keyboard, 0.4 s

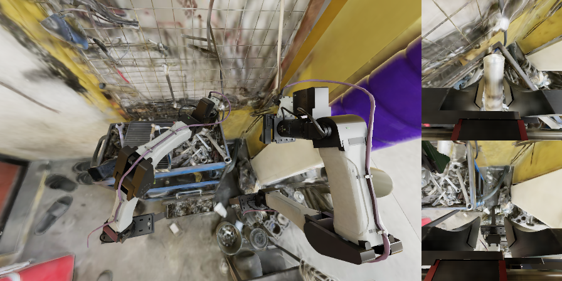R 268 447 232, -8 86 51, 99 2 13, 59. L 36 619 408, 33 64 69, 89 2 -45, 47. Camera 731, 8 90 42, 100 -8 0

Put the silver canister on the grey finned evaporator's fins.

L> a26 r20 s9 k1 q2 x45
